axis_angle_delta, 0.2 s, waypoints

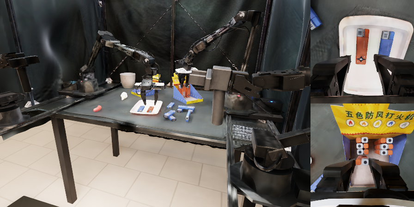R 142 -159 92, 23 25 -94, 72 -70 0, 24. L -122 -35 43, 0 1 -100, -26 97 1, 43. Camera -979 -378 350, 89 33 -32, 35 -94 0

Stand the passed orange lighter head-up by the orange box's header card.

right position: 0.2 0.2 -0.9; rotation: -0.94 -0.34 -0.04 0.1; gripper: 0.0
left position: -0.1 0.0 -1.1; rotation: 0.71 -0.05 0.71 0.6; gripper: 4.2
